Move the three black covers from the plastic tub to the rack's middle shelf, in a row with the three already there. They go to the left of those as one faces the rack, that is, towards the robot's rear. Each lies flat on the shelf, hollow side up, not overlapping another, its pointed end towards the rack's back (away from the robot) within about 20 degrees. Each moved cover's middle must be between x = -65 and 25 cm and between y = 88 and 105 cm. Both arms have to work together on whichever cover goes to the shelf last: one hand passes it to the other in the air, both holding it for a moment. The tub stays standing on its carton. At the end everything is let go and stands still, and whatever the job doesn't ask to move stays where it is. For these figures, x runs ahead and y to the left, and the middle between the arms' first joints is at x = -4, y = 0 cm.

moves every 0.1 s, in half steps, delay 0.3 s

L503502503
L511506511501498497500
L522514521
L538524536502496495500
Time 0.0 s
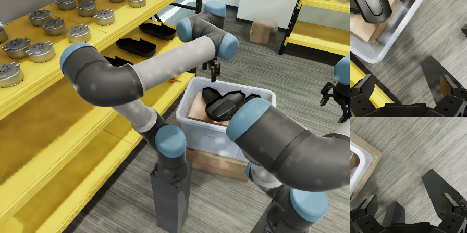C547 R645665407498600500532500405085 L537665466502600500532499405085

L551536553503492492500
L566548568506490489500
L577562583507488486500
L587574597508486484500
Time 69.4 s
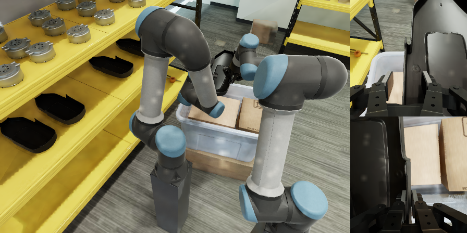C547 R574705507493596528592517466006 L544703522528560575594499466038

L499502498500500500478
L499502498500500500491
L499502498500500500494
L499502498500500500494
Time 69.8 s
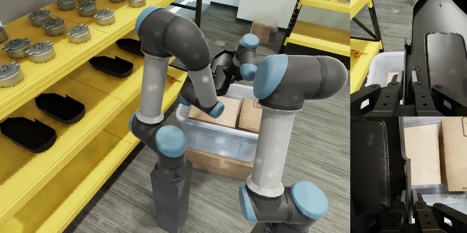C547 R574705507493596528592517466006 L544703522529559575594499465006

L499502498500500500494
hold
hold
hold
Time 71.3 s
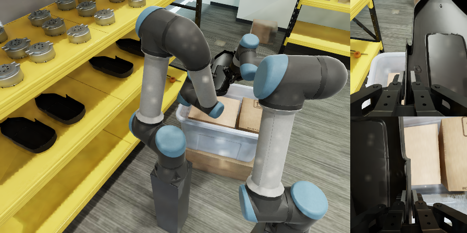C547 R574705507493596528592517466006 L544703522529559575594499465006

R501500502500500500527
R503500501500500500511
hold
hold
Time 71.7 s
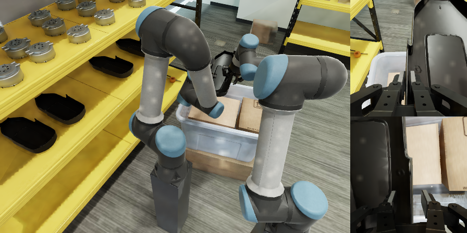C547 R574705507492596528592518466045 L544704522529559575594499465006

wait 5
R502480495
R504460488
R511424474
R519392462
R538374450
R555366439
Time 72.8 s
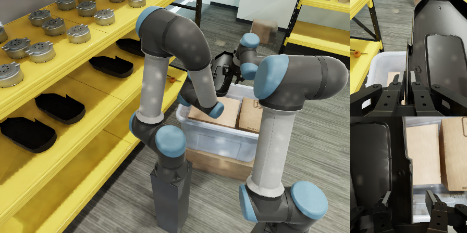C547 R574702506492596528592518466045 L544704521529560575594499465006

R569366431
R578368427
R583372423
R586374420
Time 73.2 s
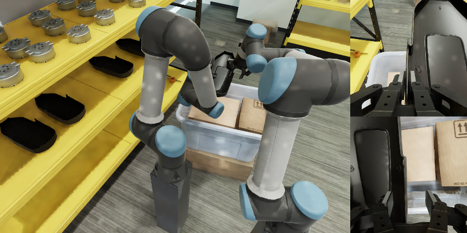C547 R579687500492596529592517466045 L544704521529560575594499465006

R565406437
R544438454
R524466473
R511484485
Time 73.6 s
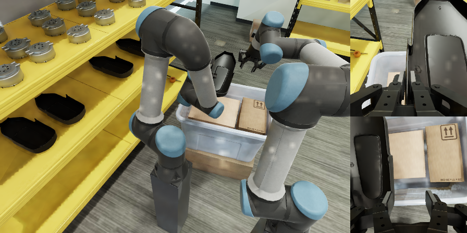C547 R590672492492595529592517466045 L544704521529560575594499465006

R503494492
R500498496
hold
hold
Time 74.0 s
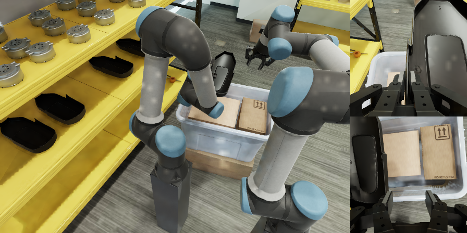C547 R593667489492596529592517466045 L544704521529559575594499465006

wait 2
L491500506500498500494
L465500521500490500494
L425502543499478498494
L372504567499464498494
L314508588499450498494
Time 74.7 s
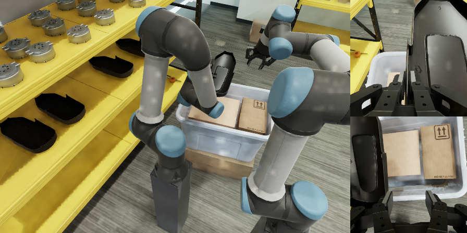C547 R593667488492596528592518466045 L544703522529559575594499466006

L253510600499436498494
L292510578499446498494
L249512573499438498494
L206514563501430497494
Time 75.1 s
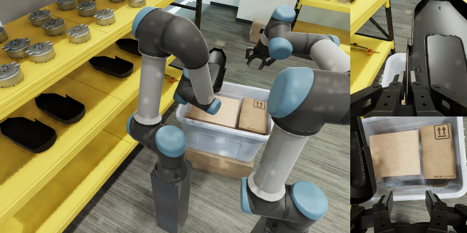C547 R593667488492596528592518466045 L527703530517559579598498481006

L258514546499442498494
L207516532501432497494
L281512518499448498494
L226514501501438497494
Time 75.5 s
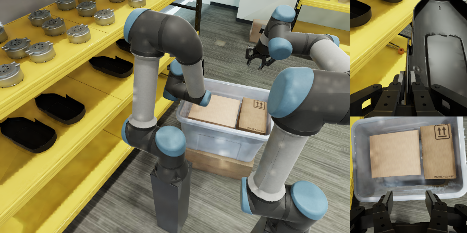C547 R592667489492596529592518466045 L497704539496559581600497507006

L291512494499452498494
L230516473501440497494
L291514474499454498494
L236516449501442497494
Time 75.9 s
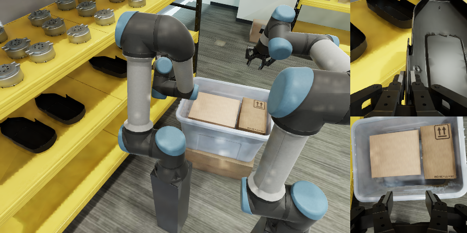C547 R592667489492596528592518466045 L467705541478558578595495531006

L298514454501454497494
L250516426501444497494
L219518398501436497494
L269516410502446499494
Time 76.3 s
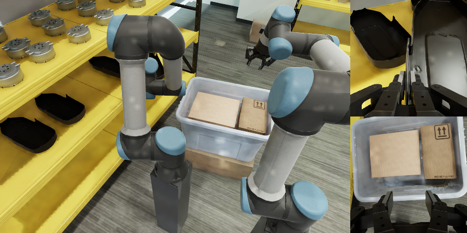C547 R592667489492596528592518466045 L439706538462558572586494550006

L253518386502442499494
L263518372502442499494
L315516396502456499494
L326514389499456498494
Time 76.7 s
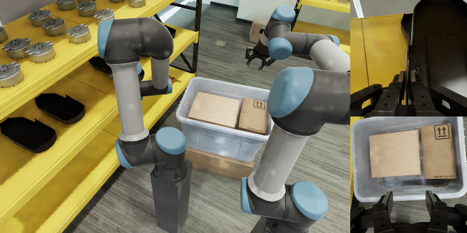C547 R592667489492596528592518466045 L409708527446558562572493569006

L351514398499462498494
L381512414499470498494
L417510439500478500494
L450508462500488500494
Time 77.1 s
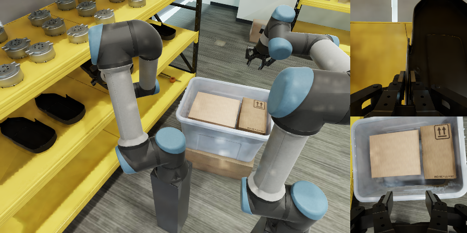C547 R593667489492596528592518466045 L386709514435557551557492582006

L472508479500494500494
L487506490
L494506496
L497506499
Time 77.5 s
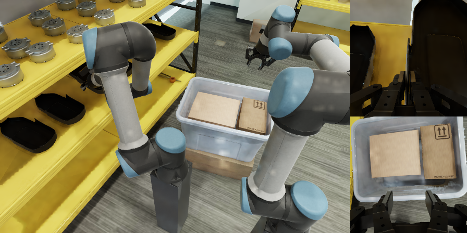C547 R593667489492596528592518466045 L376709507431557545550492586006

L497504499
hold
hold
hold
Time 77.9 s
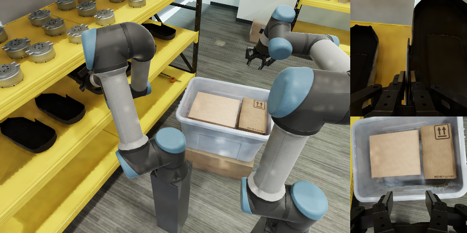C547 R593667489492596528592518466045 L376710506431557545550492586006

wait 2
L495510504498500494494
L490522506494500491494
L485532510492500486494
L482536509491498484494
L480538510491498482494
L480540510491498482494
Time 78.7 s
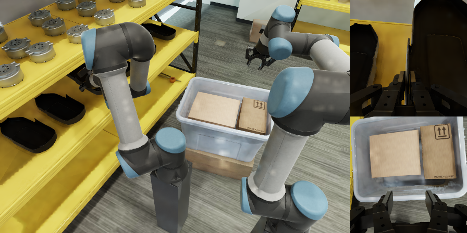C547 R593667489492596528592518466045 L375712507433559544550492586006

L479542511489500483494
L480542510489500483494
L484532509493500488494
L486530508493500488494
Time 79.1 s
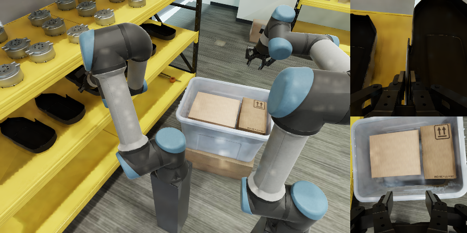C547 R593667489492596528592518466045 L372716508437566541549492587006

L488528507494500490494
L488528507494500490494
L488528507494498490494
L488526507494498490494
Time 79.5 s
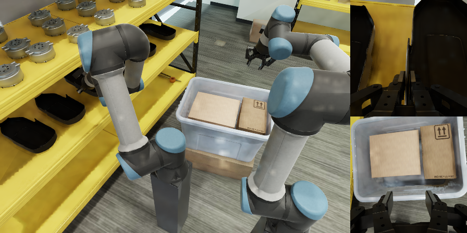C547 R593667489492596528592518466045 L370720509441570539548492587006

L488524507494498490494
L489520504494500491494
L493520503497500493494
L496518501
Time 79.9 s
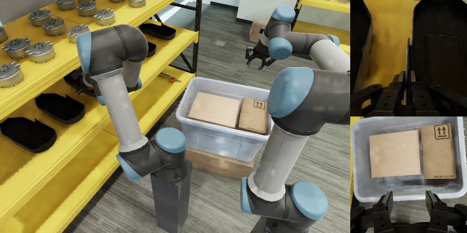C547 R593667489492596528592518466045 L369723510444574537548493588006

L498518501
L498516501
L498516501
L498514501
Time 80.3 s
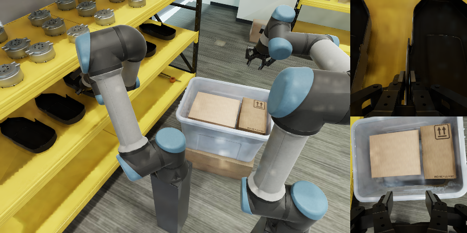C547 R592667489492596528592518466045 L368725511446576536548492588006

L500512500
L500512500
L500510500
L500510500
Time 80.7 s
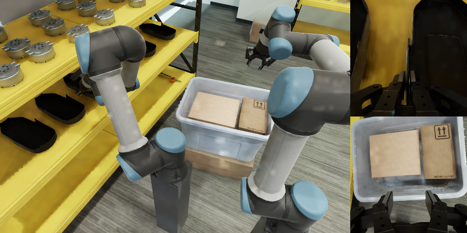C547 R592667489492596528592518466045 L368727511446576536548492588006

L500510500
L500508500
L500508500
L500508500
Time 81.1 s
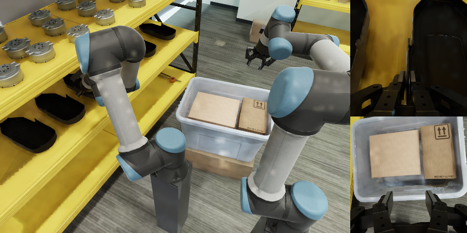C547 R593667489492596528592518466045 L368729511446576536548492588006

L500508500
L500508500
L498508501
L498508501
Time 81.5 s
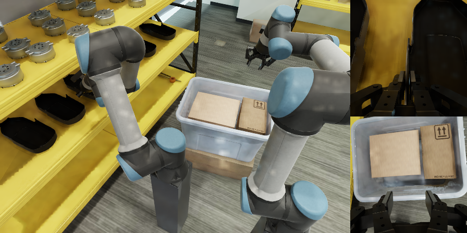C547 R593667489492596528592518466045 L368730511446576536548492588006

L498506501
L500504500
hold
hold
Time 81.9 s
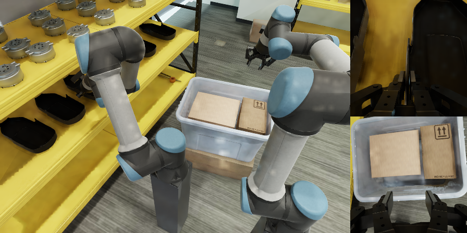C547 R593667489492596528592518466045 L368730511446576536548492588006

L501502497499500498539
L501502497499500498539
L501502497497500499539
L500502500497500499539
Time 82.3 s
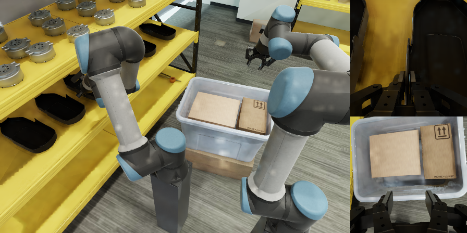C547 R593667489492596528592518466045 L368730511446576536548492588006

L500500500500500500525
L500498500500500500511
hold
hold
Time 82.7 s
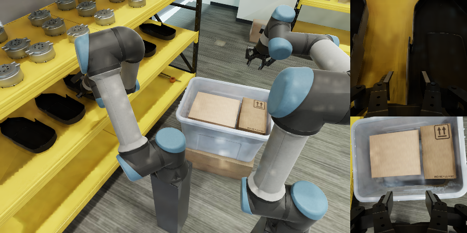C547 R593667489492596528592518466045 L368731511447577535547493588045

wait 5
L511480496501500504500
L521462489502500506500
L548430474507500512500
L571404463510500520500
L595390451516500528500
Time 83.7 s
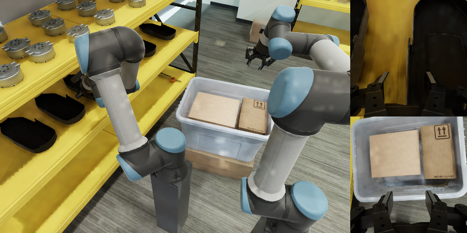C547 R593667489492596528592518466045 L368730510446576536547492588046

L610384442519500536500
L619382437520500539500
L624382433521500541500
L595410447517500532500
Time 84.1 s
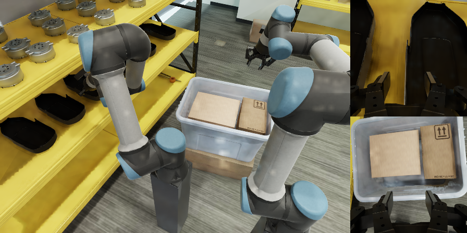C547 R593667489492596528592518466045 L377718506439569539548492587046

L597410446517500532500
L600408444518500534500
L580428457515500526500
L558450468510500520500
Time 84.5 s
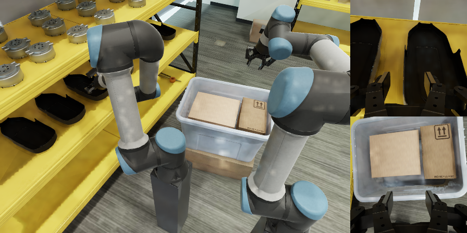C547 R593667489492596528592518466045 L390705499430555544549493587046

L533472480506500510500
L517488489
L509496494
L506500498
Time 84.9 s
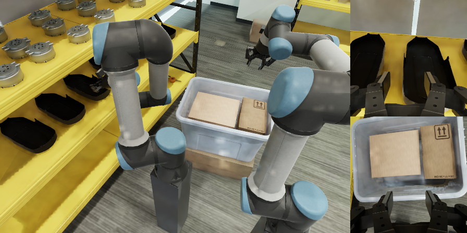C547 R593667489492596528592518466045 L399696494424545547550493586046

hold
hold
hold
hold
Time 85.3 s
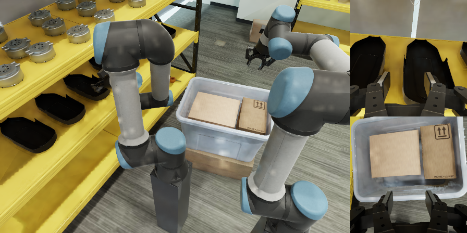C547 R593667489492596528592518466045 L400696493424544548550493586046

hold
hold
hold
hold
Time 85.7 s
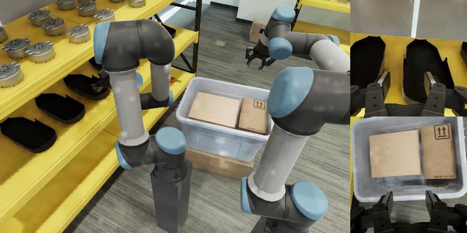C547 R593667489492596528592518466045 L400696493424544548550493586046

hold
hold
hold
hold
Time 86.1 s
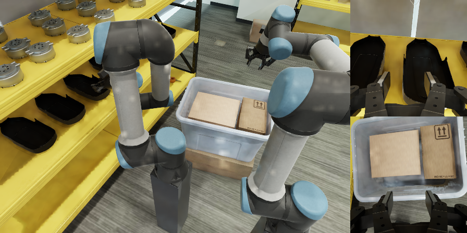C547 R593667489492596528592518466045 L400696493424544548550493586046

hold
hold
hold
